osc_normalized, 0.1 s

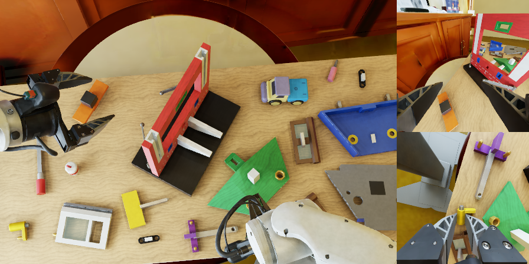R 191 -122 84, 8 1 -100, 96 26 8, 15. L 454 158 190, 34 -78 -53, -92 -40 0, 79. Camera 110 14 1064, 29 -4 -96, -12 -99 0

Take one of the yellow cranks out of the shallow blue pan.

[0.000, -0.001, 0.005, 0.000, 0.000, 0.000, 0.31, 0.000, 0.000, 0.000, 0.000, 0.000, 0.000, -1.00]
